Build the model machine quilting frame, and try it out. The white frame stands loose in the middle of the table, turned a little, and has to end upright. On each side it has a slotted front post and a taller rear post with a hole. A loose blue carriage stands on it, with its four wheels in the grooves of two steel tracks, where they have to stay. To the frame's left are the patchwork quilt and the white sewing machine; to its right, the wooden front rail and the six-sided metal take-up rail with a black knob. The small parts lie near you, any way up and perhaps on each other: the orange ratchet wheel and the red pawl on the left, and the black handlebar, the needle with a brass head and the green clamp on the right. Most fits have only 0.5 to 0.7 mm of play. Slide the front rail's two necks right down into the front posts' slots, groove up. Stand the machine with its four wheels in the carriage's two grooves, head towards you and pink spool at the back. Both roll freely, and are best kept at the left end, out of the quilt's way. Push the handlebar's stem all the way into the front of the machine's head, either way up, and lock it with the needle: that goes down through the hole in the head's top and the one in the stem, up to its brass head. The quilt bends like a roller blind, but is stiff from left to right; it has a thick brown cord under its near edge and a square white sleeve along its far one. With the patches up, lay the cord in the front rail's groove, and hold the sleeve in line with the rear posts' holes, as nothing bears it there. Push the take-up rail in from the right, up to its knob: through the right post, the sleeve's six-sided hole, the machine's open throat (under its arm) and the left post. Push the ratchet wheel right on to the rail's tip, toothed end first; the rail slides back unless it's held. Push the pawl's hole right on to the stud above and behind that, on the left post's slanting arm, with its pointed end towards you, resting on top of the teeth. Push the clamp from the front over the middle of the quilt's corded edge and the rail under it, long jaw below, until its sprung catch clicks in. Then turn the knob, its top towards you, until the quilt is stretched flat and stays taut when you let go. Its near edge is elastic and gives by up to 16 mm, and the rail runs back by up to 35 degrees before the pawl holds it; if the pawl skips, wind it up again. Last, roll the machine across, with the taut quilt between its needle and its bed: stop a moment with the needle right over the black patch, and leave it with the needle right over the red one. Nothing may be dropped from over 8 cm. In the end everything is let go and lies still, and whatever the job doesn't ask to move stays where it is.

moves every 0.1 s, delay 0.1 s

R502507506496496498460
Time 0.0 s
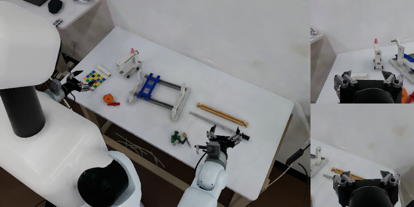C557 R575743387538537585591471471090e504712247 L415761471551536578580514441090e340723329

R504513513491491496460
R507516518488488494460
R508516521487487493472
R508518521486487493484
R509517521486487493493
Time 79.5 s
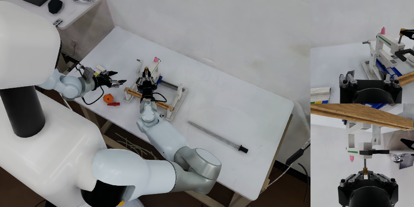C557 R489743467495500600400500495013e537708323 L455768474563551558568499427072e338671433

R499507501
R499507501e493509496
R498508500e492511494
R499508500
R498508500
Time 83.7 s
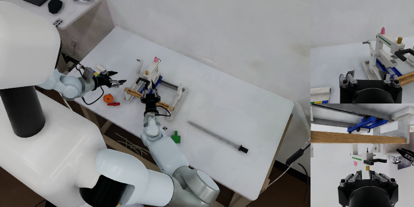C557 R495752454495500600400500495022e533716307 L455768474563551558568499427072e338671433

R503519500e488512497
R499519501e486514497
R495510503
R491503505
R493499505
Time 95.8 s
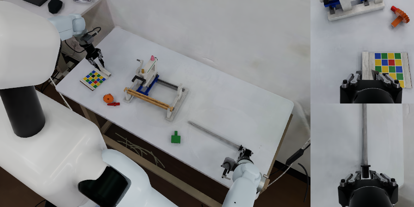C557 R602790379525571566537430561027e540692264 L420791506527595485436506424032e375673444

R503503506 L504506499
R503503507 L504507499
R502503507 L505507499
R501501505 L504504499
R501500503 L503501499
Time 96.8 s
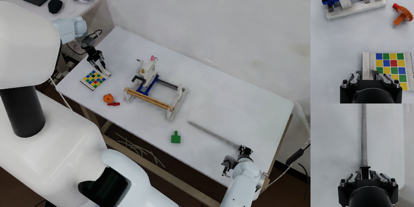C557 R603792382525570566537430561027e540695267 L422794506527595485436506424032e377676443

hold
hold
hold
R500500500500501500473 L501500500500500500469
R500500500500501500473 L501500500500500500469
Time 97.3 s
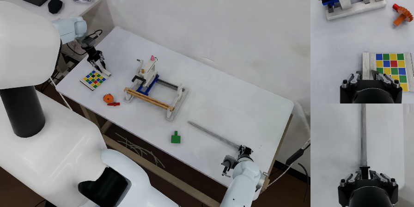C557 R603792382526571566537430561021e540695267 L422794506527595485436507424021e378676443

R499500501501500500480 L500500500500501500479
R499500500501500500480 L500500500500501500482
R500500499500500500480 L499500500500500500482
L499500500500500500482
hold
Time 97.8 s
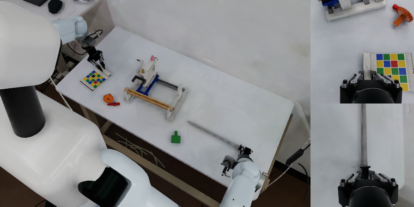C557 R603792382526570566537429560021e540695267 L422794505527595485435507424019e376675444

hold
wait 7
R500485505501500499490 L497484496502500499490
R501470508502499499490 L494469493503500497490
R502468521505498498490 L494463488503501496490
R504475529506497497490 L498469483502501496490
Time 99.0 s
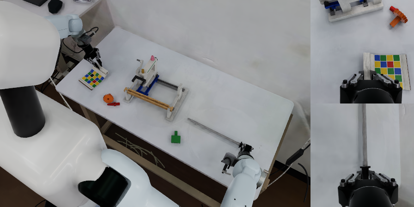C557 R603784385526568568535427559021e541694267 L418785505530595490436512424019e364666444

R501480535507497497490 L497472481502502497490
R502481537507497497490 L494473483502501497490
R501483537507497498490 L493473484502501497490
R501483538508497498490 L492474483502501497490
R500489524505498499490 L497484489e476495490
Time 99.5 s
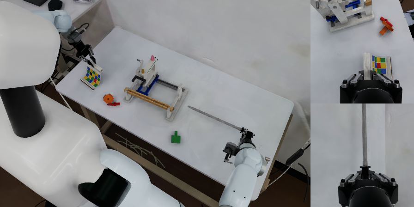C557 R604775401525559577529419552021e541697273 L414772497534594493436517425019e345654439

R499490524504498498490 L497484489502500498490e476497488
R500487530506498497490 L495479486502500497490
R499482538508497498490 L491473484502500497490
R491488531505498499490 L492471483503500497490
R486492525503499499490 L491470481504501496490
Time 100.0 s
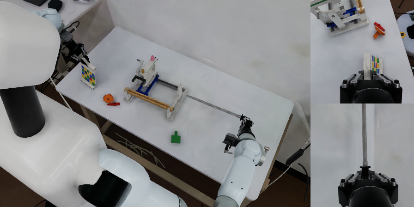C557 R604770413524552582525415546021e541702279 L409764491536593496437521425019e332651432

R482496520 L493474484503501496490
R489497513 L500473483503500497490
R495498506 L506470480503500497490
R499499503 L509472480503500497490
R499499503 L518477483502499498490
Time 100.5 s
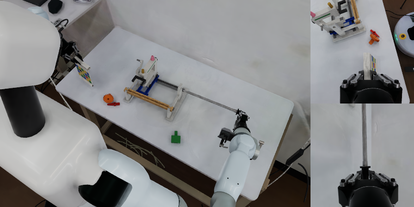C557 R600769418524550583524414545021e540703281 L406750482540592502439528426019e318649421

R498499502 L528479482
R498499502 L534479482500499499490
R498500502 L522486489
L522487488501500499490e502504502
L526486486500498499490e504504504
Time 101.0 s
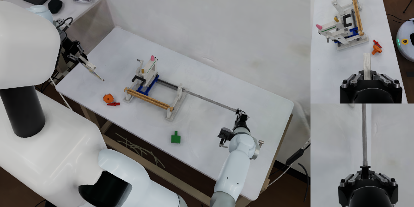C557 R600769419524550583524414545021e540704281 L416743476540592504441529424019e317649420

L534484480
L522490487
L523492487501500500490
L528491486501497500490
L537488479
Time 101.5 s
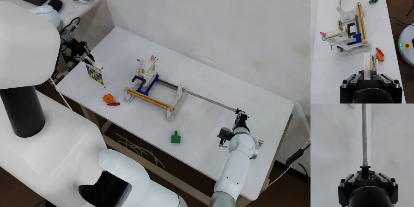C557 R600768419524550583524414545021e540704281 L428738468540591505444529422019e320649423

L523492487
L522494487500500500490
L528495485500497500490
L537494479e519504515
L522497486e511505509
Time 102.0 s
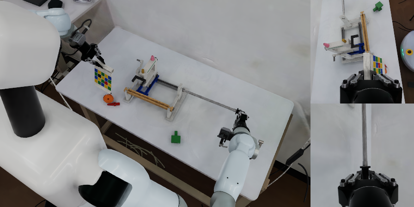C557 R600768419524550583524414545021e540704281 L442735461540591506447529421019e327648428

L522499486500500499490
L528500484500498500490
L535500476500499500490
L522499485
L521499485500500500490
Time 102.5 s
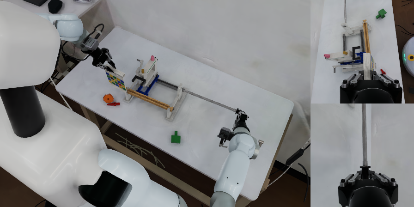C557 R600768419524550583524414545021e540704281 L453735454540591507448529420019e336649435

L528499484500498500490
L535499478
L521500486
L518500489501499500490e527465509
L526500485e539455510
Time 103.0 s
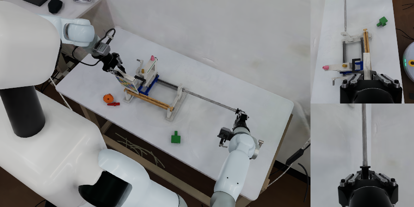C557 R600768419524550583524414545021e540704281 L466736447541591507452529417019e347644440

L530499483502499502490
L517500491
L517500491
L522501488500498500490e534479502
L526499486e538478501
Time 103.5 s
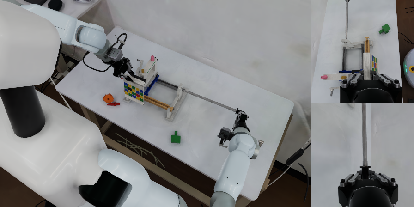C557 R600768419524550583524414545021e540704281 L478735439541591509454528416019e363631443

L519500490
L511500495
L509500495501499500490e518486497
L511500494e522482496
L510499495
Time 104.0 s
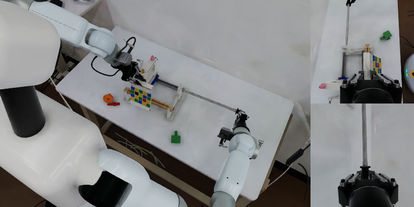C557 R600768419524550583524414545021e540704281 L485736436540591510455529415019e374624443

L508499497
L507499497500499500490e517485494
L508499495e520480492
L506499499
L506500499
